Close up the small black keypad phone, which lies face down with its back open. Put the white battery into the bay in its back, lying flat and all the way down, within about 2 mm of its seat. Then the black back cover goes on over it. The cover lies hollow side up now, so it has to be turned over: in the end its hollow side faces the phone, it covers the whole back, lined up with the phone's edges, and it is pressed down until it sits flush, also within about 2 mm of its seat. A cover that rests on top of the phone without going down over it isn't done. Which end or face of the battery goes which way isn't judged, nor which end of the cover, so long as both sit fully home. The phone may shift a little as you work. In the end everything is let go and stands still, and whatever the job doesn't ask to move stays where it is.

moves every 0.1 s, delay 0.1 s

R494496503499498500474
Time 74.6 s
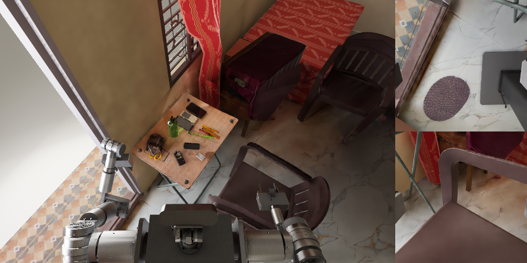C557 R596832372500541591600499501079e607804224 L388827392501600500600499500080e380804334

R488491507498497499474
R473481516497493497493
R460472523495490497500
R456467527495489497500
R454464531496488497500
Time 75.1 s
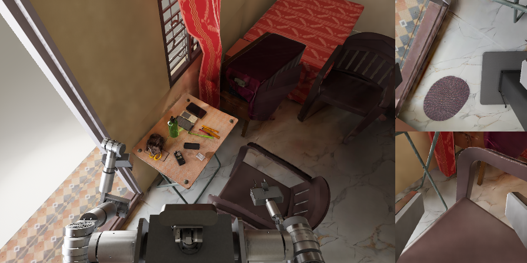C557 R581826379489551585599497515054e604813240 L388827392501600500600499500080e380803334

R452469532496487497500
R450473533496487498500e472521585
R449477533495487497500e471513587
R447480533495488497500
R447486533495487497500
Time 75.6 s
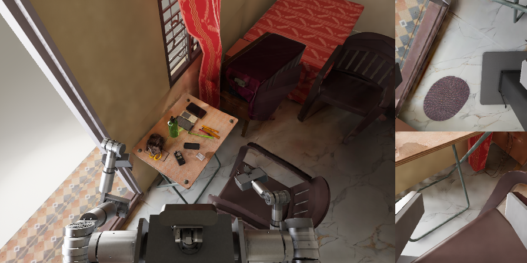C557 R553816393473563573592494539054e591822280 L388827392501600500600499500080e380803334

R447493532494486497500
R448499532494487497500
R448502531494487497500
R450510529493487497500
R452514528494488497500
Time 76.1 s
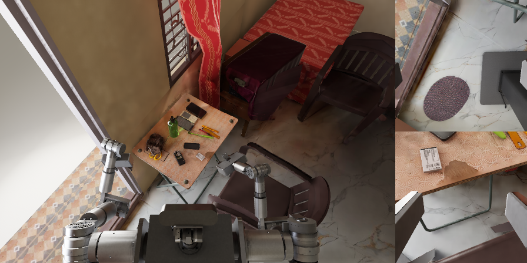C557 R525820409460574555579496562054e579817311 L388827392501600500600499500080e380803334

R453520526493488497500
R453522526493488497500
R462522522494490497500
R469519518496492498500
R484515510498496499500
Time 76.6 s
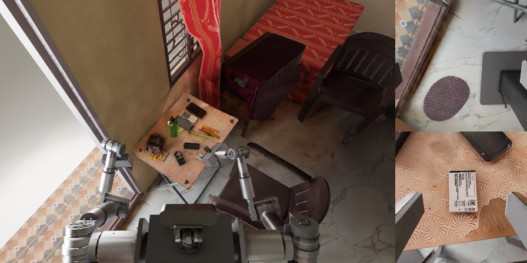C557 R503832421455581538565500576054e570808326 L388827392501600500600499500080e380803334

R496510503
R501507501e508500503
R502505500e509500503
R505502501
R503500501
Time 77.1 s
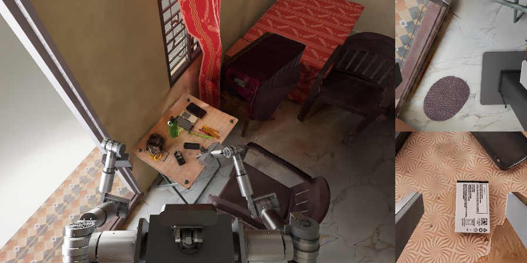C557 R501836421454581537563500578054e570807328 L388827392501600500600499500080e380803334

R502499501
R503499500
R503499500
R502499500
R502499501
R502499501
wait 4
R500505502
R498509504
R498516507
R497522508
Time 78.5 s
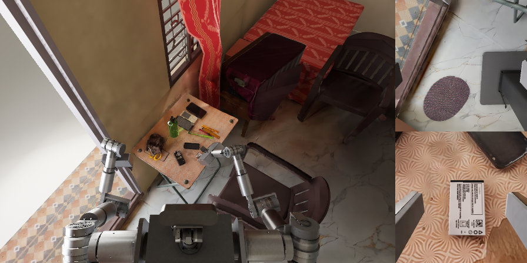C557 R501839424455581537564500577054e570807328 L388827392501600500600499500080e380803334

R498518504
R499513500
R500508499
R500505499
R500502500500501500476e505500502
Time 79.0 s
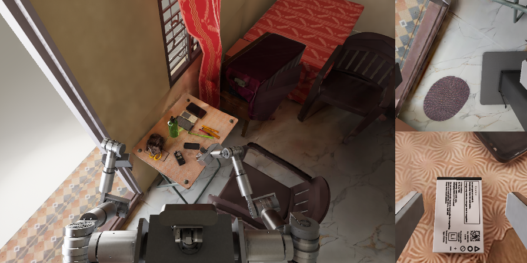C557 R500845425455581538564500577054e570807328 L388827392501600500600499500080e380803334

R500501500500501500476e505500503
R501501500500500499494
hold
hold
hold
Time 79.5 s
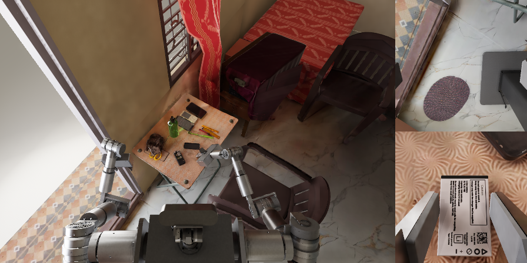C557 R500845425455581538564500577033e570807328 L388827392501600500600499500080e380803334

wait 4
R498494501
R496488501
R484481502505508500500
R473477502508515500500
R462480498510518500500
R459483500513522500500e465499483
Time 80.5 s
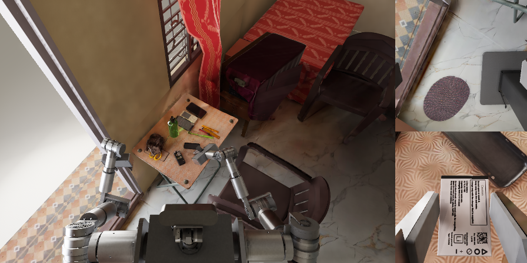C557 R492837427467577554580492560033e563807325 L388827392501600500600499500080e380803334

R463490496510517500500e474497490
R473495497507511499500
R486501499504505499500
R495507498
R499506499e511500509
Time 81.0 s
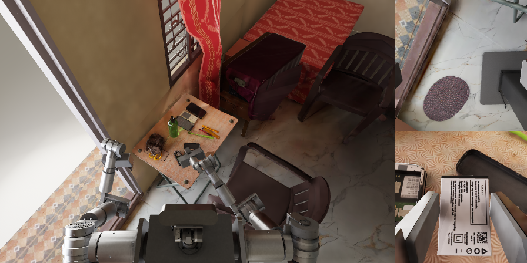C557 R480834426478569569590486542033e553806321 L388827392501600500600499500080e380803334

R500504500e514499513
R503501503
hold
hold
hold
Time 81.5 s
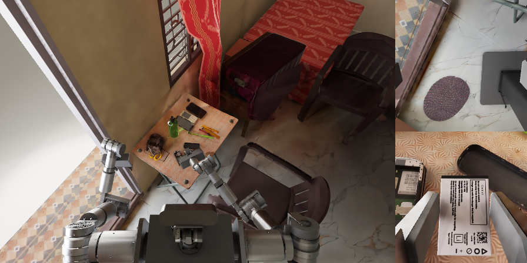C557 R480836426478570568590486542033e555805324 L388827392501600500600499500080e380803334

R494500500
R489501500
R478501500
R470502501499501501500e485484514
R468502500e485482516
R472500503
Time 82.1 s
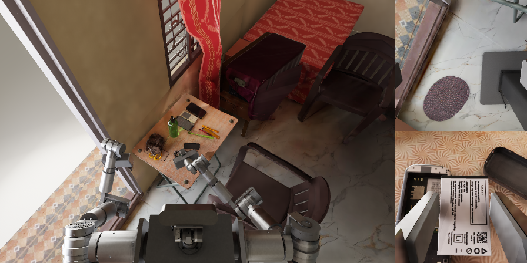C557 R470838426479571568590488541033e550801327 L388827392501600500600499500080e380803334

R482504501
R492506499
R498506500e504497508
R499505500e506497510
R501502502
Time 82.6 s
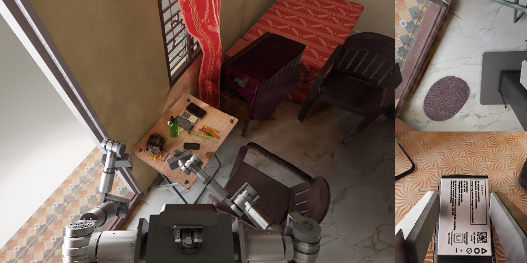C557 R464841426478570568590488542033e547798329 L388827392501600500600499500080e380803334

R501503501
R500503498
R499501496
R499501497499500500500e505496508
R498501497497500501500e505495511
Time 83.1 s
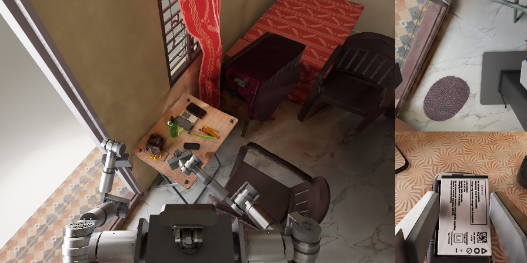C557 R463842425478571567590489542033e548797331 L388827392501600500600499500080e380803334

R500500500496499501500
R500500500494499502500
R500501500493500502500
R500501501493500502500
R500501500494500502500
